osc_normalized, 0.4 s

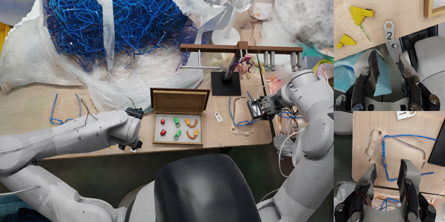R 416 -293 97, -9 46 -88, 97 25 2, 39. L 279 196 81, -2 0 -100, -27 -96 0, 35. Camera 45 54 1144, 34 0 -94, 2 -100 0

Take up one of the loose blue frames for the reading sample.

[-0.015, -0.016, -0.047, -0.073, 0.048, 0.085, 0.37, 0.000, 0.000, 0.000, 0.000, 0.000, 0.000, 0.43]
